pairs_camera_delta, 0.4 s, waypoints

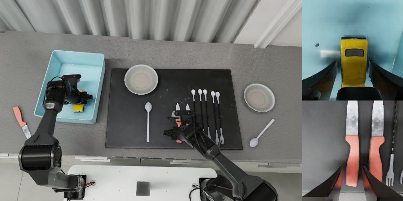R 124 143 907, -5 17 98, 100 5 5, 34. L -327 1 955, 0 22 97, 100 -3 1, 57. Camera 921, 3 -38 -93

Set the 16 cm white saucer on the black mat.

R: position x=+47 y=-23 z=-63 rotation rx=+12.2 ry=-6.0 rz=-4.3 grip=+1 | L: position x=+4 y=-6 z=-16 rotation rx=+3.2 ry=+1.2 rz=-1.5 grip=+2
